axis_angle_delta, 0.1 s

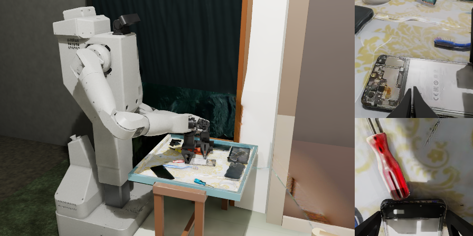R 487 -29 18, 1 -1 -100, -17 99 -1, 75. L 565 14 21, 26 -82 -51, -95 -30 0, 3. Camera 1020 -1649 877, -33 88 -34, 94 35 0

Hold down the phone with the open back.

right position: 0.0 0.0 0.0; rotation: 0.95 0.22 -0.22 0.1; gripper: 8.8
left position: -0.9 0.8 -2.2; rotation: 0.76 0.62 0.20 3.1
